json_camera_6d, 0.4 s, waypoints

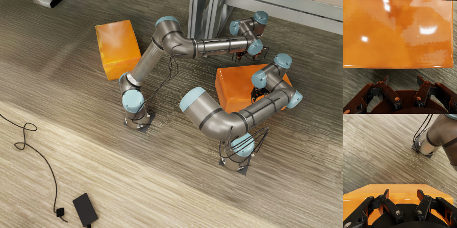R 506 -81 1349, 0 52 85, -99 10 -6, 88. L 467 -341 1510, 0 53 85, -99 11 -6, 87. Camera 1298, 0 -53 -85
{"right": {"position": [0.506, -0.081, 1.349], "rotation": [0.119, 0.846, -0.520, -0.993, 0.103, -0.061], "gripper": 0.088}, "left": {"position": [0.467, -0.341, 1.510], "rotation": [0.125, 0.843, -0.523, -0.992, 0.107, -0.063], "gripper": 0.087}}

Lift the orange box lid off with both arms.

{"right": {"position": [0.506, -0.080, 1.350], "rotation": [0.120, 0.845, -0.521, -0.993, 0.103, -0.062], "gripper": 0.088}, "left": {"position": [0.468, -0.339, 1.511], "rotation": [0.126, 0.843, -0.524, -0.992, 0.108, -0.064], "gripper": 0.087}}
